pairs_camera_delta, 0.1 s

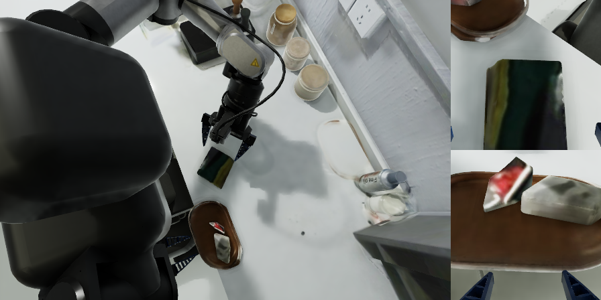R -109 294 764, 83 -21 51, 40 87 -29, 50. L -13 -1 753, -31 79 53, -90 -43 11, 100. Camera 825, 0 -25 -97

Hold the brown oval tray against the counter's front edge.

R: position x=+2 y=-2 z=+1 rotation rx=+2.9 ry=-2.5 rz=+2.1 grip=+1 | L: position x=+0 y=+1 z=+0 grip=+1
